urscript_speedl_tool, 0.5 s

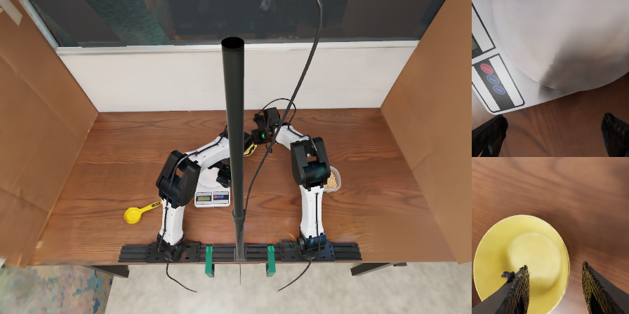R 82 886 701, -38 80 46, 91 25 33, 44. L -44 882 484, -10 100 1, 35 3 94, 83. Camera 959, -1 83 56, 100 1 0

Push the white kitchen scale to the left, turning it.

speedl(in_tool([0.000, 0.000, 0.000, 0.00, 0.00, 0.00]), a=5) # right
rq_move(134) # right
speedl(in_tool([-0.025, 0.019, 0.010, 0.00, 0.00, -0.03]), a=5) # left
rq_move(27) # left
